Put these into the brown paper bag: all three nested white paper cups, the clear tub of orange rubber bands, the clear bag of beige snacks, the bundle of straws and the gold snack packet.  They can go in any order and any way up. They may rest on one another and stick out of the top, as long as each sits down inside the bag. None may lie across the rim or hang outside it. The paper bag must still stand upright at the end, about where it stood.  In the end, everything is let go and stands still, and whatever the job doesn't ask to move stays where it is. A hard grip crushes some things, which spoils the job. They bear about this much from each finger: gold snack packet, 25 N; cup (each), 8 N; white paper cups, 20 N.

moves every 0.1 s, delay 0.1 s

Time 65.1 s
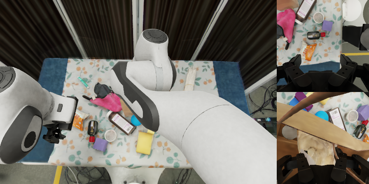C568 R493675322481598491413479455053e539564224 L432652283498600498491498400085e422564167

hold
hold
hold
hold
hold
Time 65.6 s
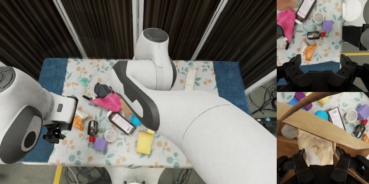C568 R492674322480598491413478455060e539564223 L432652283498600498491498400085e422564167

R502487501
R505475503
R510452504
R515440505499498499500
R522434502499490498500
R527436500499484497500
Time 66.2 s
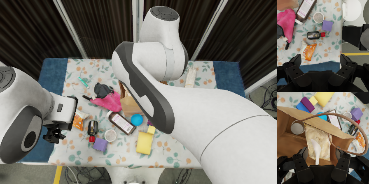C568 R497654324480598491415478452060e542561218 L432652283498600498491498400085e422564167

R539454493500477495500
R548469487500472494500
R555500478500469494515
R557519475501467495515
R554540473503466495513
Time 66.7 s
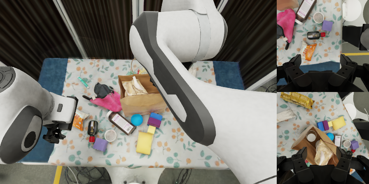C568 R520638317495599485447484417068e546559210 L432652283498600498491498400085e422564167

R548546475504466496500
R542552476505465496500
R539555479505466496500
R536558481506466497500
R533559483506466498500
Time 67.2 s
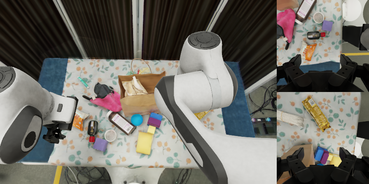C568 R543664304510599493509492401076e550557199 L432652283498600498491498400085e422564167

R529561485506467499500
R527563487506469499500
R520559493504478500500
R516554497503486500500
R508537502501493500500
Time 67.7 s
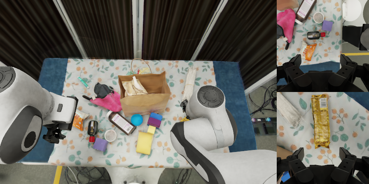C568 R556695296511599507557499418076e552557203 L432652283498600498491498400085e422564167

R504526502
R501510502
R501502502
hold
hold
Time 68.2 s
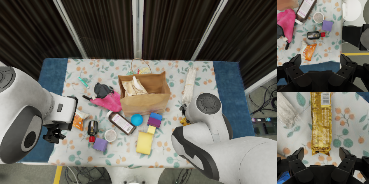C568 R558704297511599508560500420076e551559214 L432652283498600498491498400085e422564167

hold
hold
R500510500
R501520501
R500530502501501499500
R501532503
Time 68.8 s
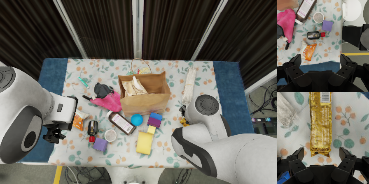C568 R558709296511599507560499420076e550561218 L432652283498600498491498400085e422564167

R500526502
R499522501
R499511502500500500473
R499503502500500500473
R500498502500500500477
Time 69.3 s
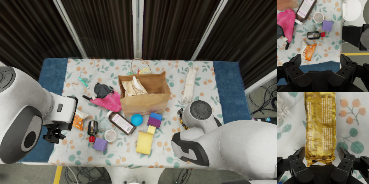C568 R558720297512599508560499420068e549566230 L432652283498600498491498400085e422564167

R500500500500500500486
R499501499500500501495
hold
hold
hold
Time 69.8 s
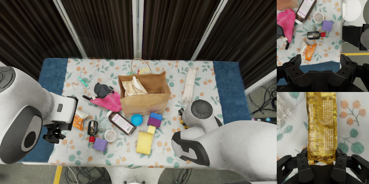C568 R558719297511599508560500420050e549565228 L432652283498600498491498400085e422564167

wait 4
R499487499
R499474499
R498447501498501503500
R497431503496502506500
R492423504491504516500
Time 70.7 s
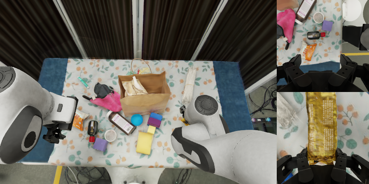C568 R557706297509599506558500419050e551561218 L432652283498600498491498400085e422564167

R488425505488506522500
R486427508486507528500
R487427509486507528500
R482427510487508530500
R481427512487509529500
